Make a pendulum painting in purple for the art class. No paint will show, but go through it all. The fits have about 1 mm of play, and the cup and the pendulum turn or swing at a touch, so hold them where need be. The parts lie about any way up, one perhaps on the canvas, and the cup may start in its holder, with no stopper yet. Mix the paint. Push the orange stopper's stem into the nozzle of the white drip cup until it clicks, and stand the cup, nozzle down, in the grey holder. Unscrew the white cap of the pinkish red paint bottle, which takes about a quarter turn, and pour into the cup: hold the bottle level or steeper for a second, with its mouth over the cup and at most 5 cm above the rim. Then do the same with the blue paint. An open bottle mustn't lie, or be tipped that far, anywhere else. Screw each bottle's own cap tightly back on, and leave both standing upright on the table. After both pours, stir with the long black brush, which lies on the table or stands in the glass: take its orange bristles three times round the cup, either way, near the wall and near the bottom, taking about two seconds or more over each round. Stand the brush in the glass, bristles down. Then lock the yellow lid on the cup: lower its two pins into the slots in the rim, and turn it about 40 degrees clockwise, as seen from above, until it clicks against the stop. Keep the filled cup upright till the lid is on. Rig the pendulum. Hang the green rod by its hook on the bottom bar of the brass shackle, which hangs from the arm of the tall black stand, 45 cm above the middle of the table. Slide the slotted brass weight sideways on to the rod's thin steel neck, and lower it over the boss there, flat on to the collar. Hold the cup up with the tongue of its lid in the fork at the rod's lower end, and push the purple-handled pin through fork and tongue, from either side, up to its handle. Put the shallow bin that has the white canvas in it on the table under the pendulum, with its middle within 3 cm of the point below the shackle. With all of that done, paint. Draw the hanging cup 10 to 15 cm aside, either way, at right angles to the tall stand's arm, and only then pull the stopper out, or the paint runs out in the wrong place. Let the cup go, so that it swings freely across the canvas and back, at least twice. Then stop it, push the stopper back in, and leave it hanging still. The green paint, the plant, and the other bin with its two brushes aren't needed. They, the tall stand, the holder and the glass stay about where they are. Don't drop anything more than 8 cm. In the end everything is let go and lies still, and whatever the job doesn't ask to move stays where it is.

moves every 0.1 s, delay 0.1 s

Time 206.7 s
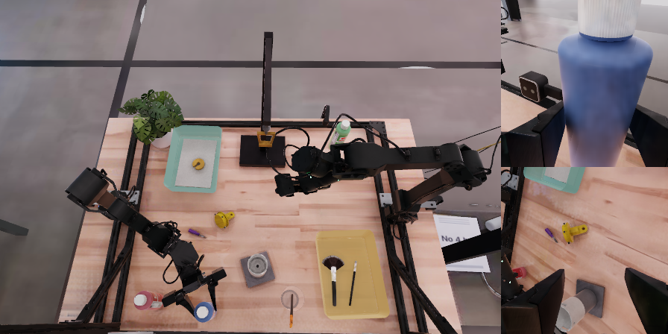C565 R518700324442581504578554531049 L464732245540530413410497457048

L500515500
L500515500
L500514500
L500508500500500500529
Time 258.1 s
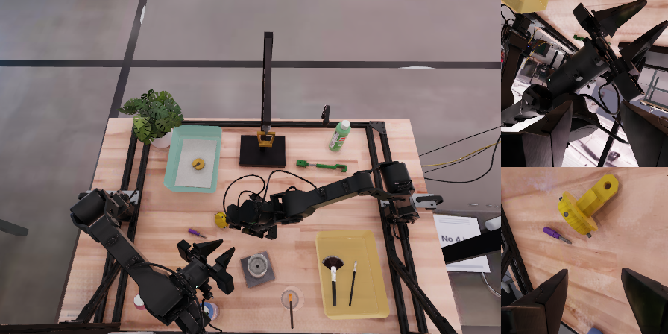C565 R482738308438578491577558472043 L480699288566535566425538555039

R495510525466517489500
R496508524468516489500
R497505522471515490500
R499503521475514491500
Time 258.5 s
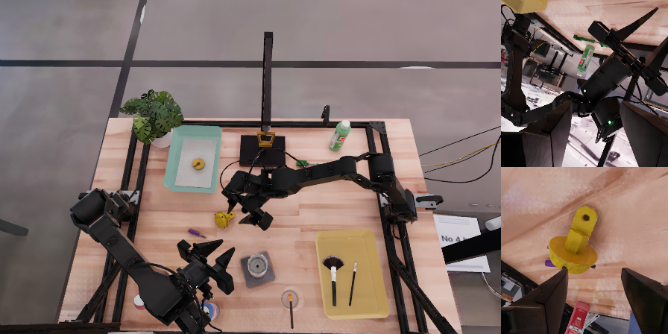C565 R481742318445578471571525434043 L480699288566535566425538555039

R500500518478512493500
R500500515482509494500
R500500511487507495500
R500500506492504497500
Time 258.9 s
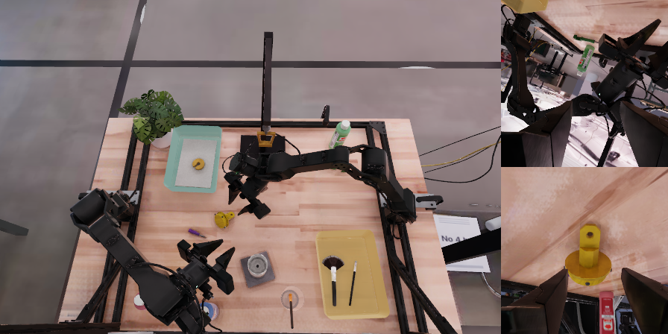C565 R481742324446574460561501421043 L480699288566535566425538555039

R499499502497502499500
hold
hold
hold
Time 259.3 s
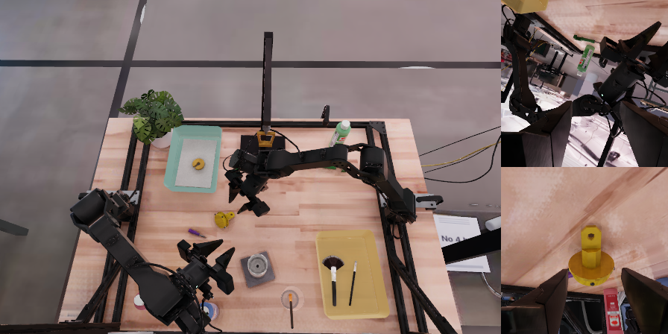C565 R481742324446574459559498419043 L480699288566535566425538555039

hold
R496504497500499501500
R493508495
R492510494
R495505497
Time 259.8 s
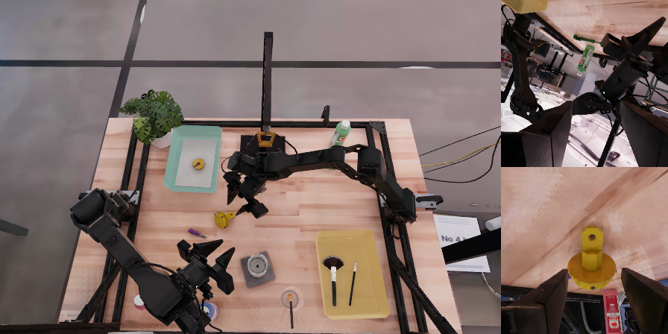C565 R479744323446573458560499420043 L480699288566535566425538555039

R495504498500500501500
R495505497
R494507496
R495506496
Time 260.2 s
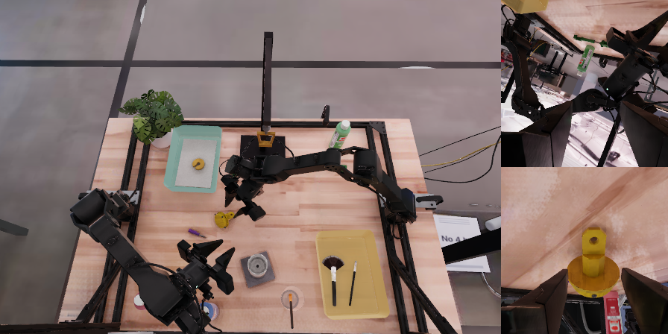C565 R477746321446573458560499420043 L480699288566535566425538555039

R496504498
R496503498500499500500
R496504498
R496504497
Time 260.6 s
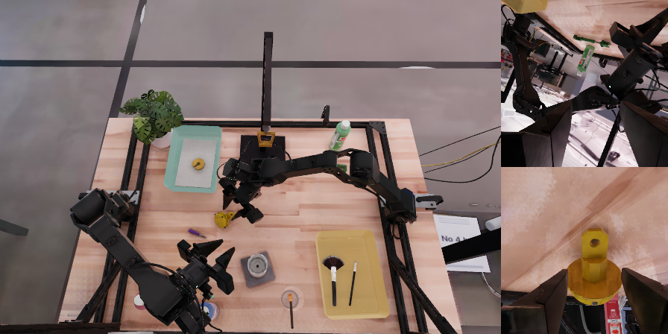C565 R476748320446573458561499421043 L480699288566535566425538555039

R498502498
R498502499
R498503499
R497503499
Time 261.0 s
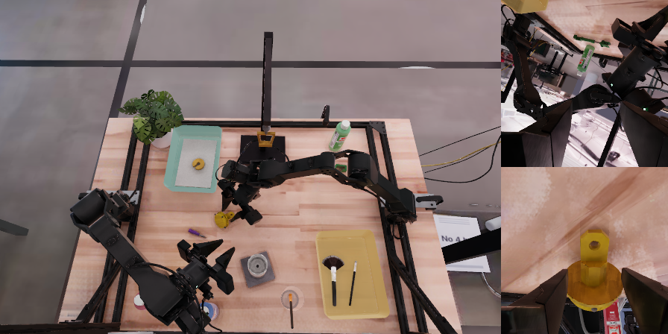C565 R475749319446573458561499421043 L480699288566535566425538555039

R497503498
R497503498
R497503498
R498503499
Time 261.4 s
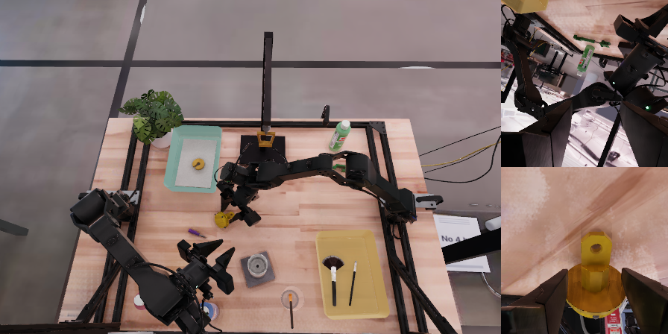C565 R474751319446573458561499421043 L480699288566535566425538555039

R498503500
R497503499
R497503498
R497503498
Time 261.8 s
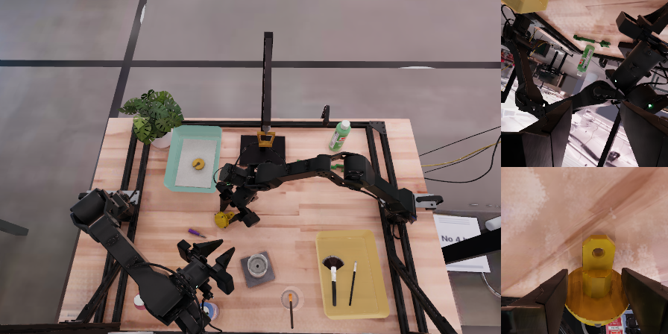C565 R473752318446573458561500421043 L480699288566535566425538555039

R498503499
hold
hold
hold
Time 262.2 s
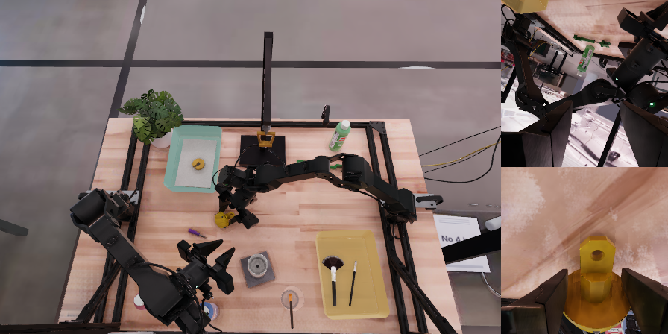C565 R472752318446573458561500421043 L480699288566535566425538555040

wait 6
R500500500500500500466
R500500500500500500466
R500500500500500500478
R500500500500500500488
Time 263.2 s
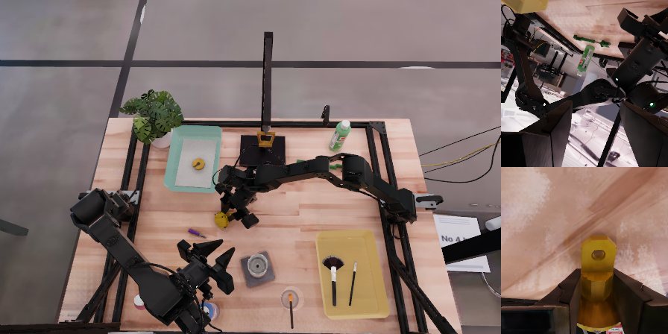C565 R472752318446573458561500421022 L480699288566535566425538555040

R500500500500500500488
R500500500499500500488
R500494500
R500488500
R500484500
R500483500
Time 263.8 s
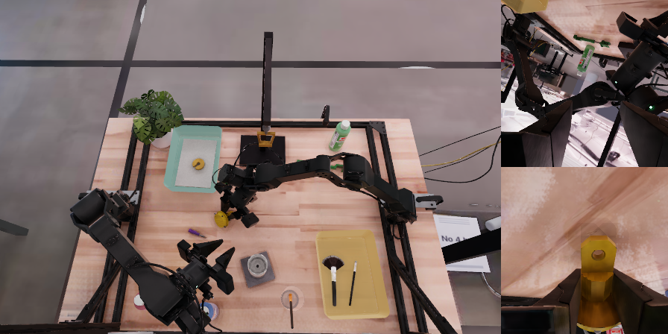C565 R472749318446573458561499421022 L480699288566535566425538555040

R500484500
R500484499
R500486500
R500490501
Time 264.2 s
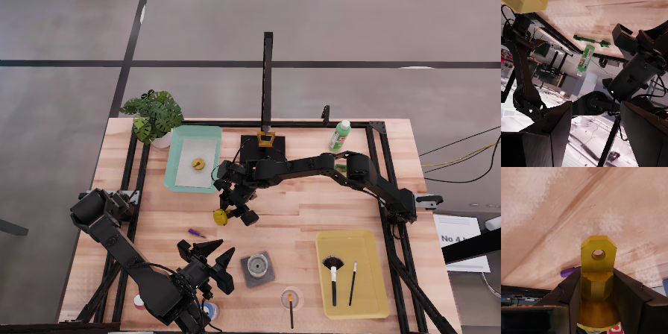C565 R472744318446573458561499421022 L480699288566535566425538555040

R501497500
hold
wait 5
R508500513
R529502542501500500490
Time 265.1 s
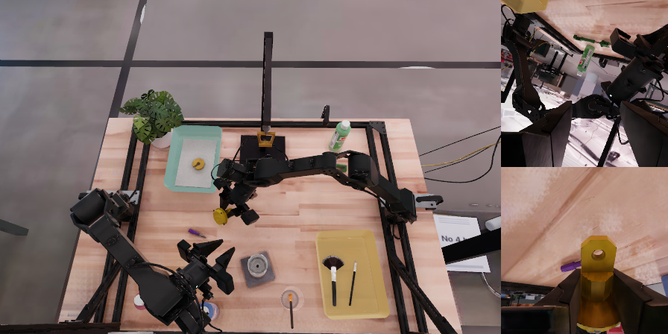C565 R473743319446573457561498421022 L480699288566535566425538555040

R547503562
R544503552
R521500523
R504499503
